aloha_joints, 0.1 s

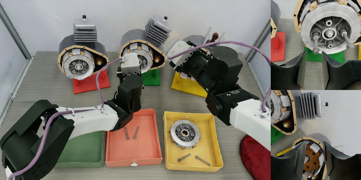R joints 18 89 63 21 -7 -50, 484 -151 286, 90 42 -9, 34 -56 75, 33. L joints -41 122 75 41 -44 -9, 506 22 154, 100 5 -8, 6 -99 10, 30. Camera 4 0 709, 60 1 -80, 2 -100 0
[-0.719, 2.129, 1.317, 0.716, -0.760, -0.156, 0.32, 0.310, 1.558, 1.104, 0.364, -0.118, -0.867, 0.35]

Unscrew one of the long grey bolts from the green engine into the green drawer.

[-0.721, 2.092, 1.330, 0.687, -0.746, -0.136, 0.32, 0.320, 1.551, 1.129, 0.279, -0.126, -0.869, 0.34]
